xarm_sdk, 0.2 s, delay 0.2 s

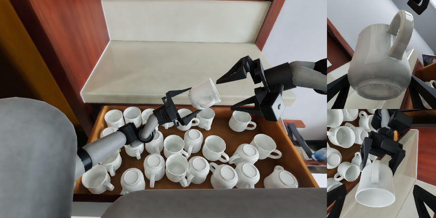R 382 -119 349, 25 74 -62, 25 57 78, 88. L 449 -49 268, 26 -90 36, -63 -44 -64, 73. Base. Camera 64 57 624, 70 -2 -72, -1 -100 1
right.set_servo_cartesian([382.5, -119.3, 348.6, 128.5, -2.3, 159.2])
right.set_gripper_position(830)
left.set_servo_cartesian([448.7, -49.5, 267.9, -60.4, -42.9, 174.9])
left.set_gripper_position(686)
base.move(0.0, 0.0, 0.0)

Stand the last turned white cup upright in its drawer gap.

right.set_servo_cartesian([382.3, -119.2, 348.3, 128.5, -2.3, 159.3])
left.set_servo_cartesian([449.0, -49.4, 271.4, -59.4, -42.7, 174.3])
left.set_gripper_position(305)
